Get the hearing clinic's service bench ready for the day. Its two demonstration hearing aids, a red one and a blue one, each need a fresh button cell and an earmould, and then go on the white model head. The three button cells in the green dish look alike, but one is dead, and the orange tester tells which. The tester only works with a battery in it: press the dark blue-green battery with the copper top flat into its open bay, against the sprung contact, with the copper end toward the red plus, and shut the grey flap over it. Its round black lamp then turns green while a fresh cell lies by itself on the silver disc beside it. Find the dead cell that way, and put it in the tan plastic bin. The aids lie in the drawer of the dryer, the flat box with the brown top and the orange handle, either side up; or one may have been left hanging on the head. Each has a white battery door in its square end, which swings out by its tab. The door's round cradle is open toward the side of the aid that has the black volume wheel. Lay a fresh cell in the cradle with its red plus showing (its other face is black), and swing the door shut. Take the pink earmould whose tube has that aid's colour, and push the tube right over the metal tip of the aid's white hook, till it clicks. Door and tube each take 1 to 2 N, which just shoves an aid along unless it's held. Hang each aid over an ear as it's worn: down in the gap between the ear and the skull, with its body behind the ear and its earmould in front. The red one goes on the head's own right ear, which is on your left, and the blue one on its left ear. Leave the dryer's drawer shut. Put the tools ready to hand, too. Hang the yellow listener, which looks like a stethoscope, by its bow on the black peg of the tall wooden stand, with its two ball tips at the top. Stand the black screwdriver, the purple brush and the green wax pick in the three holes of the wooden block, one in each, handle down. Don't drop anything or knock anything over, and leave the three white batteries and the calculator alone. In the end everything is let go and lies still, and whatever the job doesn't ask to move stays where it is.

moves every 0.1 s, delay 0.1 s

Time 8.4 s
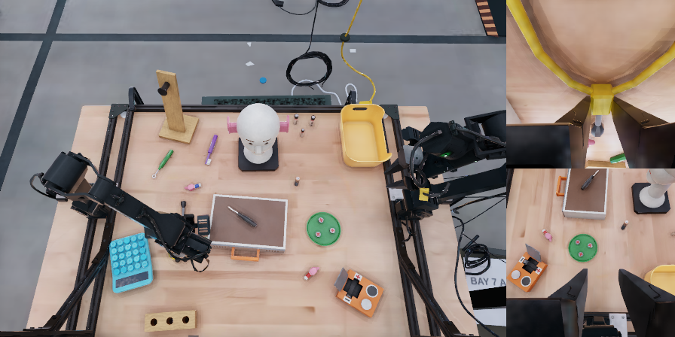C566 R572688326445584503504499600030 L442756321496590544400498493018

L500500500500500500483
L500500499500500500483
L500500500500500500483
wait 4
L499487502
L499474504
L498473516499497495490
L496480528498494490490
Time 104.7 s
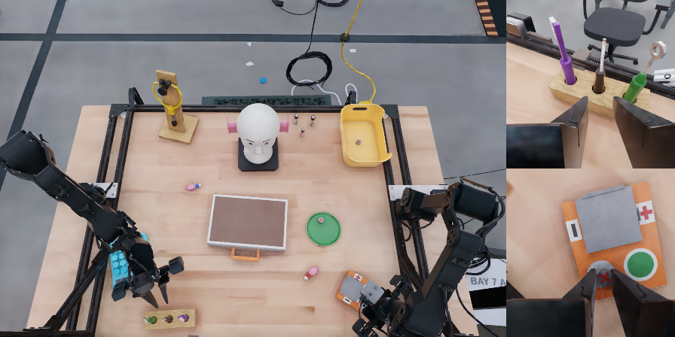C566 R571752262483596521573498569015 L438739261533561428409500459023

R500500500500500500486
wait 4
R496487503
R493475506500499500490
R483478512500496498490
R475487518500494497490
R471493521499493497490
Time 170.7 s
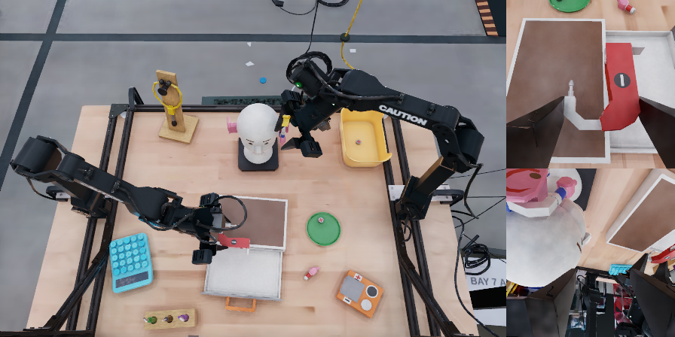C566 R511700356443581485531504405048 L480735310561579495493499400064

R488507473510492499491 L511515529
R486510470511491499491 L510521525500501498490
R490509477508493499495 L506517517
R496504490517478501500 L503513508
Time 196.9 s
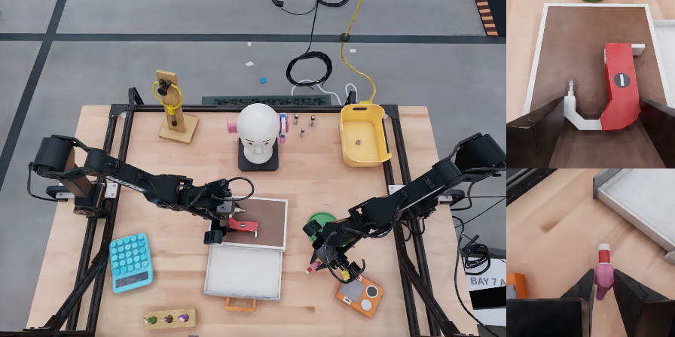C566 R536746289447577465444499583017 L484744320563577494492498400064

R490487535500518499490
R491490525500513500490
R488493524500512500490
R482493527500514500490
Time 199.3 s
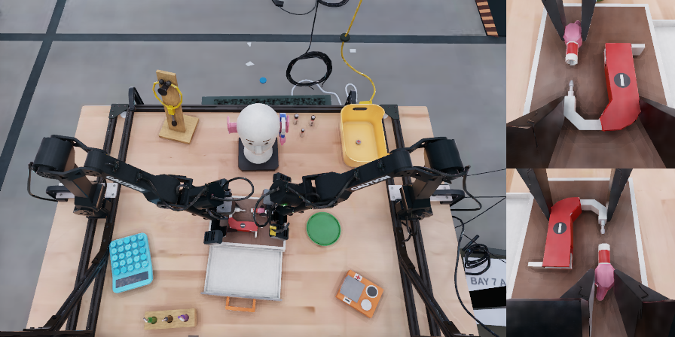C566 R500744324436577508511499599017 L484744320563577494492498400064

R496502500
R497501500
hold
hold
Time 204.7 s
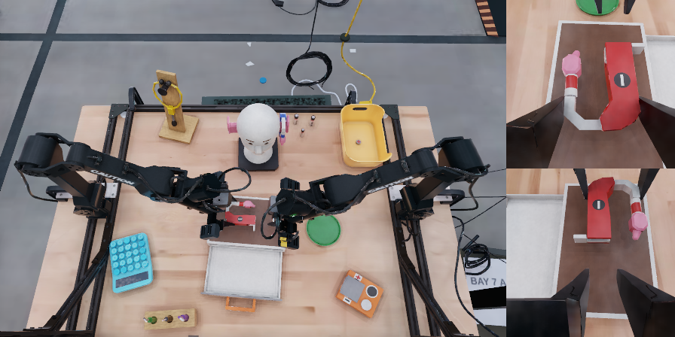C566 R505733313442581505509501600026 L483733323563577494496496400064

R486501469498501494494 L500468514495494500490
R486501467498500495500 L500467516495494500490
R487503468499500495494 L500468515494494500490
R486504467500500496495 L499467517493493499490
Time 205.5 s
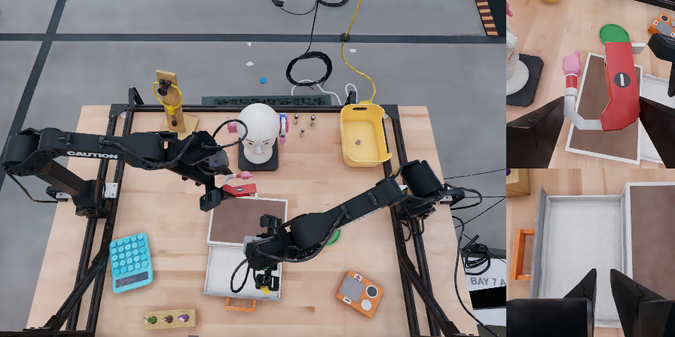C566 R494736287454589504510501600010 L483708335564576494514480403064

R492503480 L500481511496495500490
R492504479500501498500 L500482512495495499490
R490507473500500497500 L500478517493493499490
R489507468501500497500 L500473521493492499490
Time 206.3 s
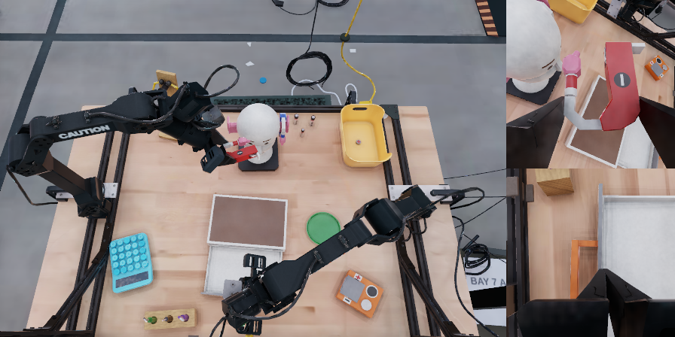C566 R486742264461592505510498599000 L483690351568573495534463414064

R498502495 L501495503465465501490
L501499500458458502490
L500500500459459502490
L500499500459459502490
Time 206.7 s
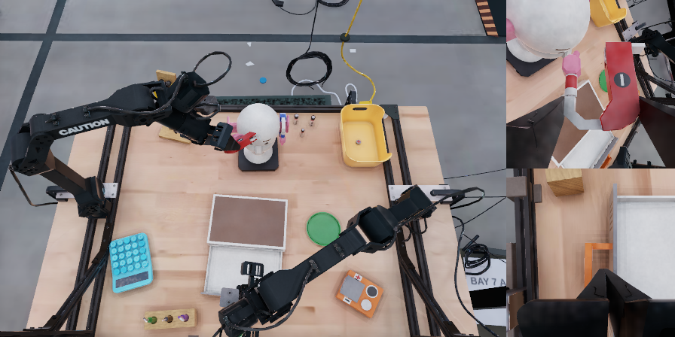C566 R485743263461592506511498599000 L482689351568573494568433469064

L500500500458458502490
L500499500458458502490
L500500500458459502490
L500500500458458502490
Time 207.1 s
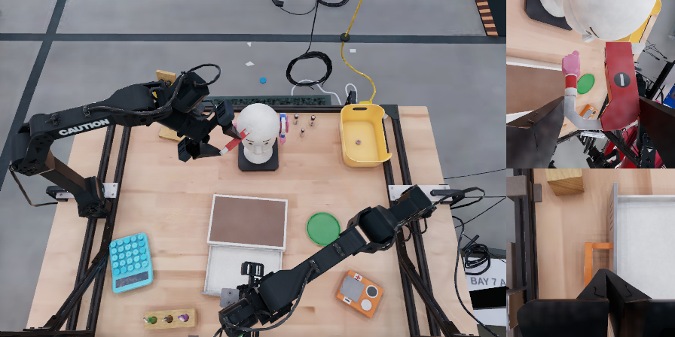C566 R485743263461592506511498599000 L482690351569572494565442549064

L500500500458458502490
L500492513470469500490
L499484526483482499490
L499485524493491498490
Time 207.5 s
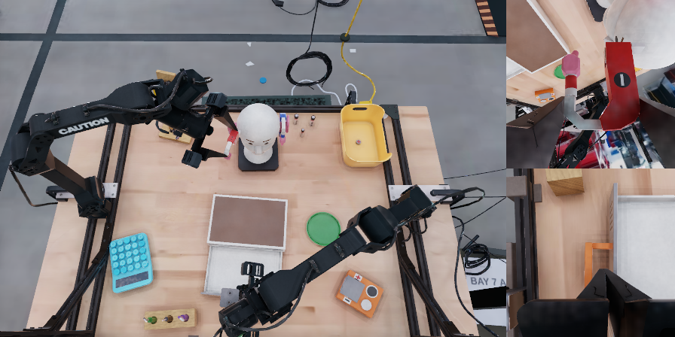C566 R485743263461592506511498599000 L482687356571571496533471590064

L500490525491490498490
L500493530488488497490
L500494524492491497490
L500501522493492498490
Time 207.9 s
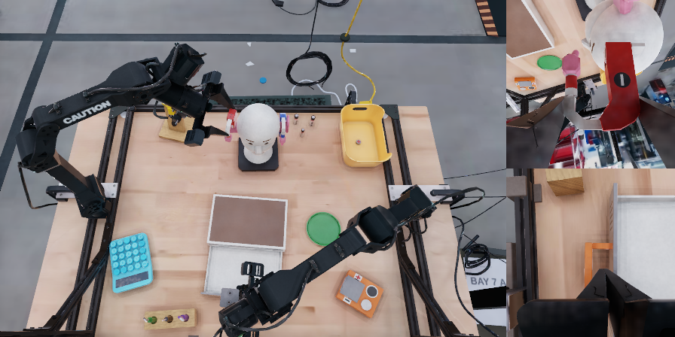C566 R485743263461592506511498599000 L482684366573568498519483597064

L501503524492491497490
L500504525491490497490
L500506518493493498490
L500507514495495498490
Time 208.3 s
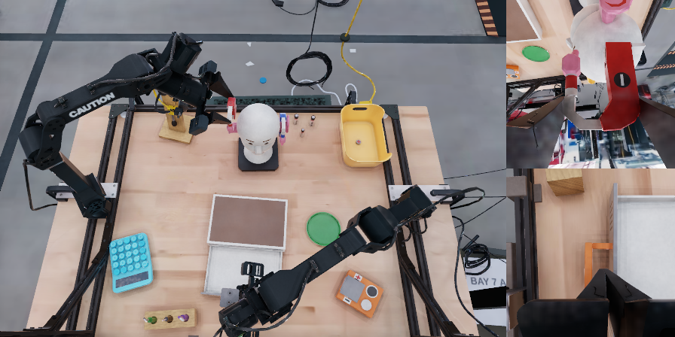C566 R485743263461592506511498599000 L482685374576565500507492599064

L500508512496496499490
L500506509497496499490
L500504508497497499490
L500504507498498499490
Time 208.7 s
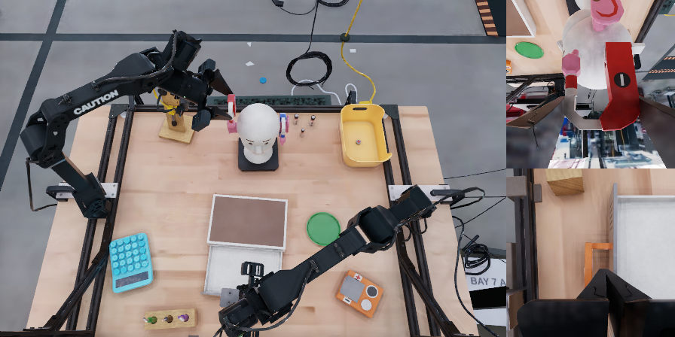C566 R485743263461592506511498599000 L482688378577564501502497600064

L500503505498498499490
L500503504
L500503504498498499490
L500503505
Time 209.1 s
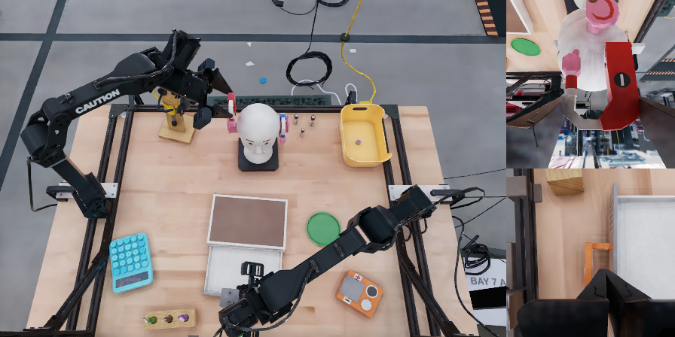C566 R485743263461592506511498599000 L482689380577564501499499600064

L501502504499498499490
L500501503
hold
hold
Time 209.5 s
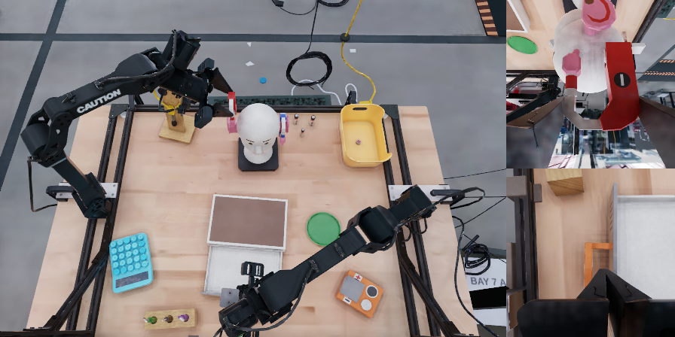C566 R485743263461592506511498599000 L482690381578563502497500600064

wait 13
L500502500
L500504499
L500505500
L500505500
L500505500
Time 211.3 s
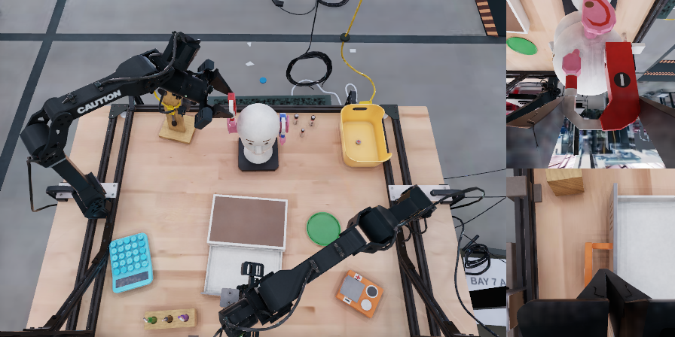C566 R485743263461592506511498599000 L482691381578563502497500600064

L500506500499500501490
L500505500
L500505501
L500506501
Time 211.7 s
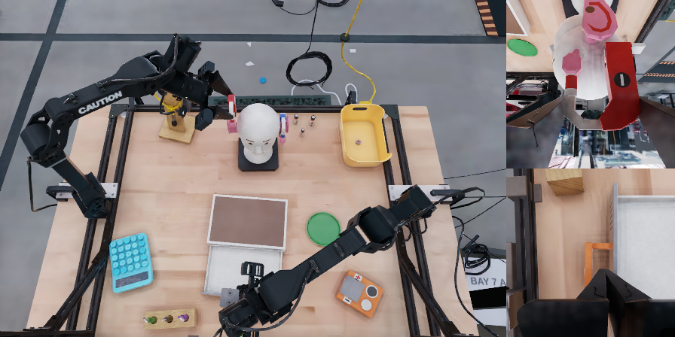C566 R485743263461592506511498599000 L482693381577563502497501600064

L500505500
L500506500
L500504500
L500505500
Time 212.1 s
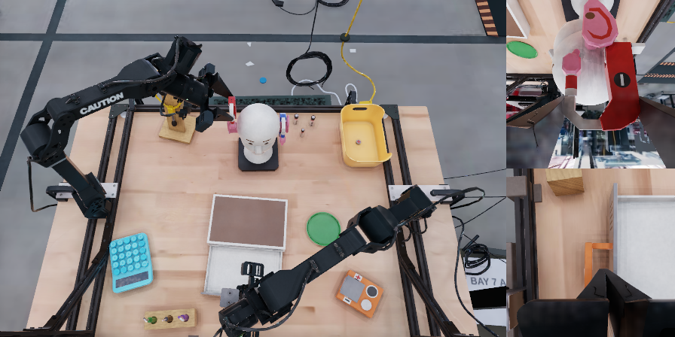C566 R485743263461592506511498599000 L482695381577564502497501600064

L500505500
L500506500
L500505501
L500503500
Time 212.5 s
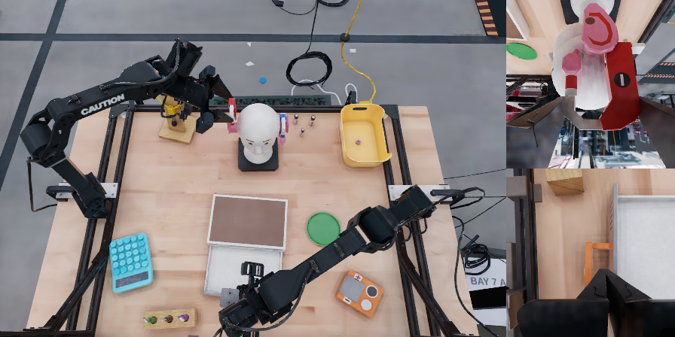C566 R485743263461592506511498599000 L482697381577564502497501600064

hold
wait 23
L500509500
L500517500
L500521501
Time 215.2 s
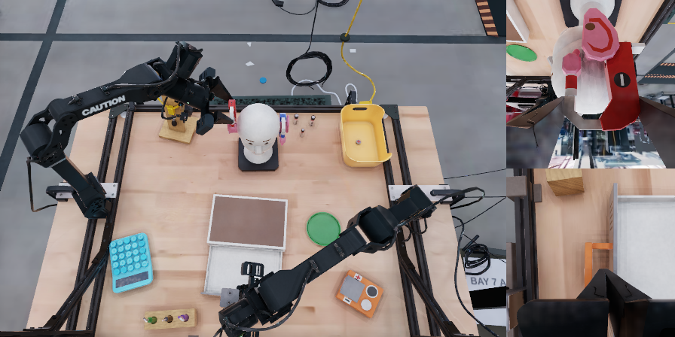C566 R485743263461592506511498599000 L482701381577564502497501600064

L501521501
L501519501499500500490
L500516501497500500490
L500512500494500500490
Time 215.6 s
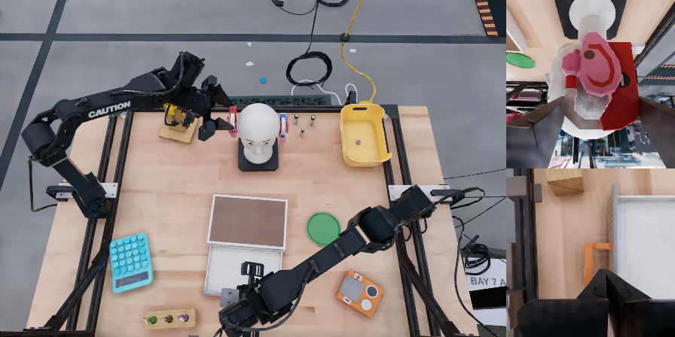C566 R485743263461592506511498599000 L482708381577564501498502600064

L500511500492500499490
L501509501491500499490
L500510501491500500490
L500509500492501500490
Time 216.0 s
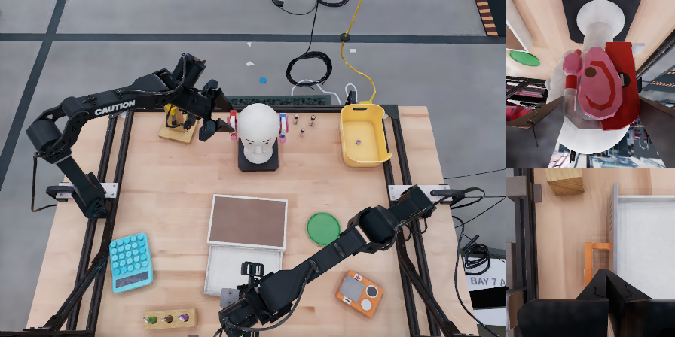C566 R485743263461592506511498599000 L482712381578563493497514599064

L500509501492501500490
L501505501495500500490
hold
L501499500500500499514
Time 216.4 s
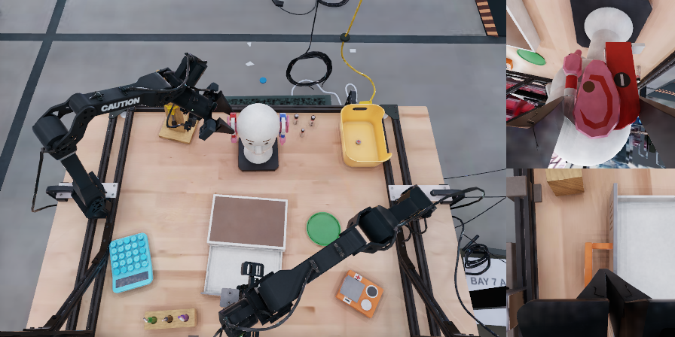C566 R485743263461592506511498599000 L482715381577562488498521598064

L500499501500500499514
L500500500500500500513
hold
hold
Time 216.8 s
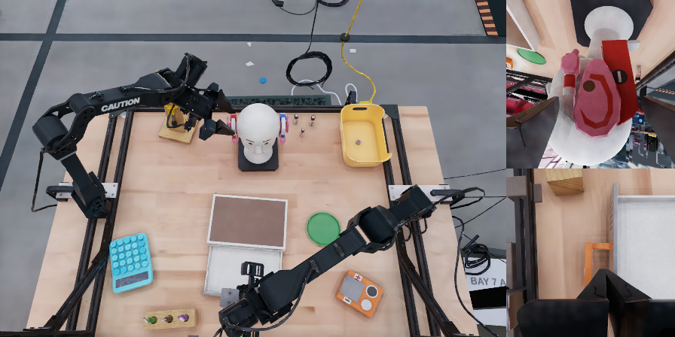C566 R485743263461592506511498599000 L482715381578562488498521598077

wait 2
L495494500
L489489500
L488484500
L489481499
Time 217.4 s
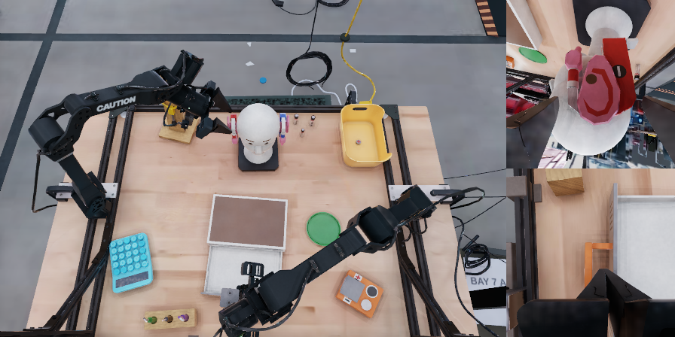C566 R485743263461592506511498599000 L479711382578562489497521598077

L492477499
L494475500
L497484500
L499494500
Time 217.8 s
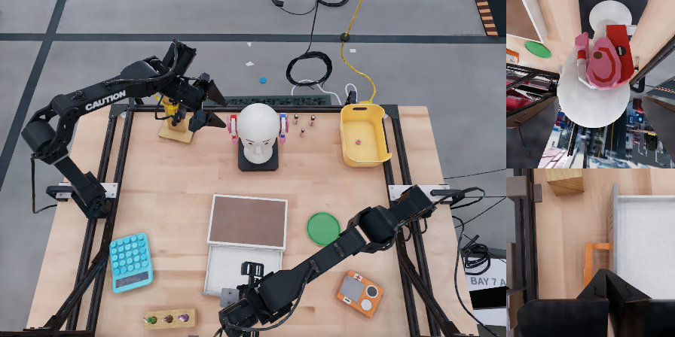C566 R485743263461592506511498599000 L476702381578562489498521598077

hold
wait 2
R500508500 L492502487502503503500
R500514499 L483504475505507507500
R500515500 L483504476505507506500
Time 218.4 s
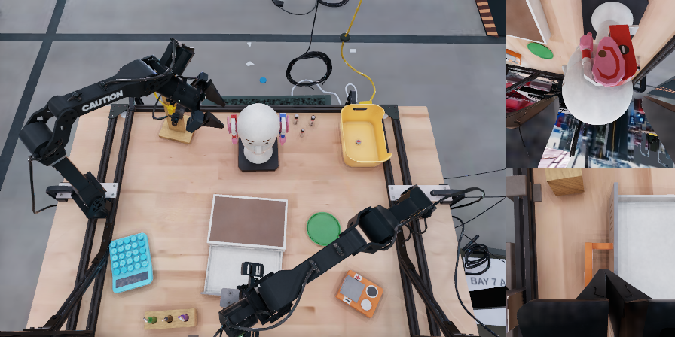C566 R485745263461592506511499599000 L473703377575565487501518598077

R500512501 L483505476506507506500
R500511501 L481505473507507506500
R501510500 L483504477506506506500
R501506509 L483504477506507506500
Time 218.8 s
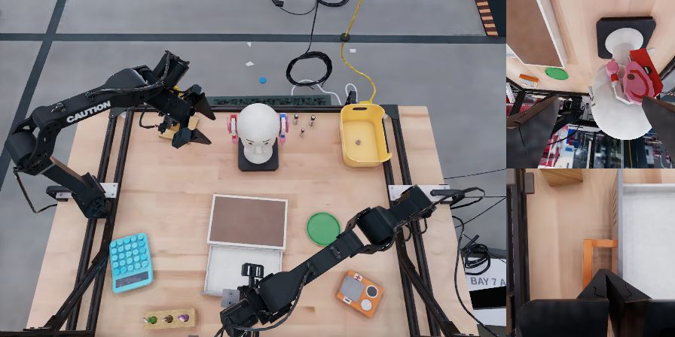C566 R485750263461592506511498599000 L466704367568572486510510599077

R502503518 L481504473507508506500
R501501516 L486504479506506504500
R501501521 L485504479506506504500
R503501527501500499500 L482504475508508505500
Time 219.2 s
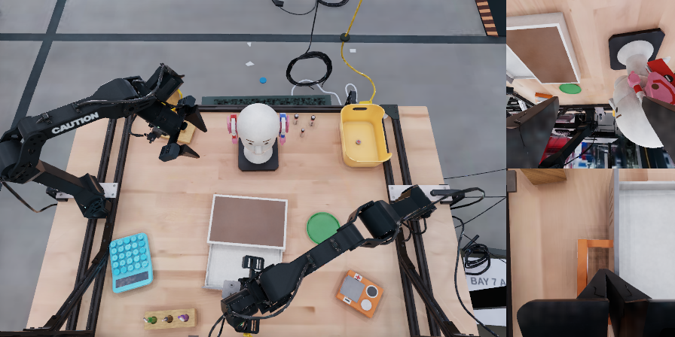C566 R486750269461592505511499599000 L460705358562577486518503598077

R502502525 L485503478507507504500
R503502527 L493502491516520499500
R503501531 L498501499526535495500
R502502525 L500501500522529496500
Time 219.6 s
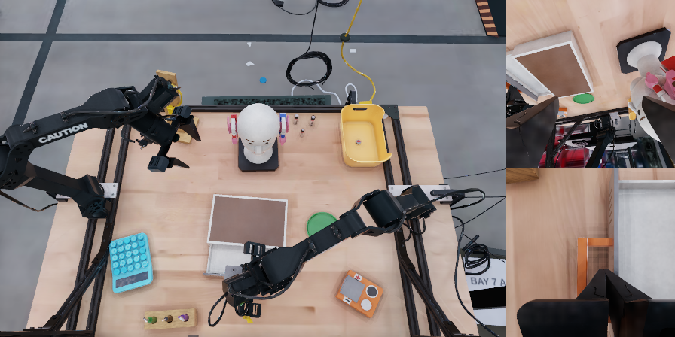C566 R487750280462592506511498599000 L456706353559580487546481587077

R502502525 L500500500522529496500
R503501530 L499500500527536495500
R503502525 L500500501521529495500
R502501519 L500501500521529496500
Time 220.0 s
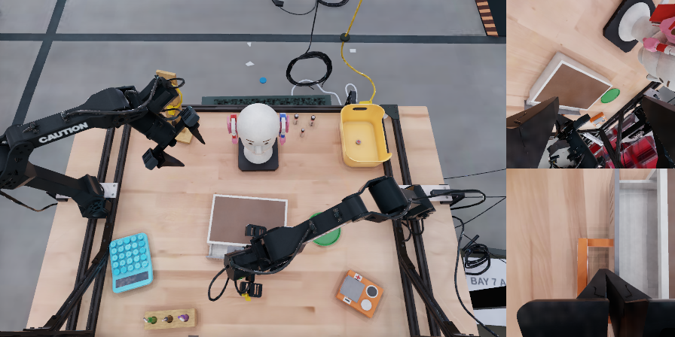C566 R487751291462592506511498599000 L456705353558580486574455549077

R502501518 L500500500528537495500
R502500518 L500500500535547493500
R501501515 L499500501535548493500
R501501507 L499500500535547493500
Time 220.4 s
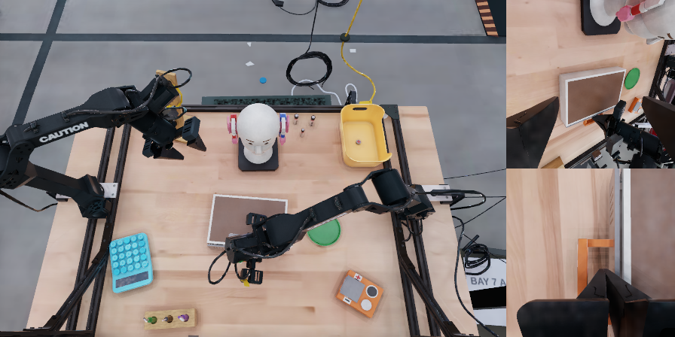C566 R488750297462592506511498599000 L457705354557581485579441482077

R501501502 L500500500535547493500
R501499499 L500500500534546493500
R500498497 L500500500534547492500
R502486496501500500514 L492502488525532497495
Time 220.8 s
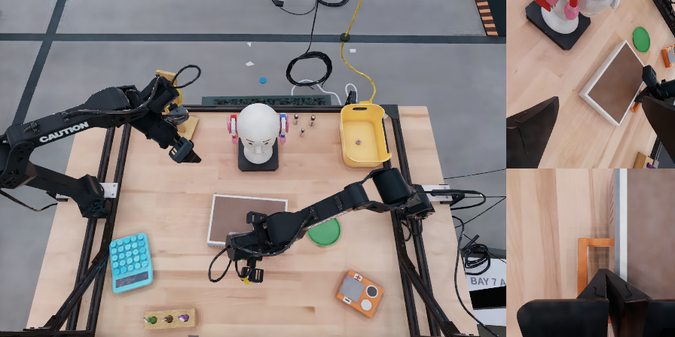C566 R488750297462592506511498599000 L457705353556581485537459417077

R505475496500500500507 L483503475515517502495
R506477498 L484503477507506504500
R514479498500500502519 L483504479507506504500
R523478497501500503522 L482503475508508504500
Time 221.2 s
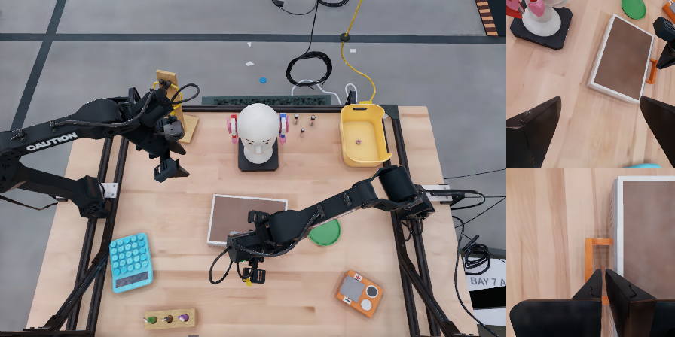C566 R491741296461592506511498599012 L451706344552585488522474406073

R522481496500500502514 L484503477508508503500
R520480497500500503525 L485503478508507502500
R522482498500500503523 L484503478508507502500
R521483497501500502514 L485503479507507503500
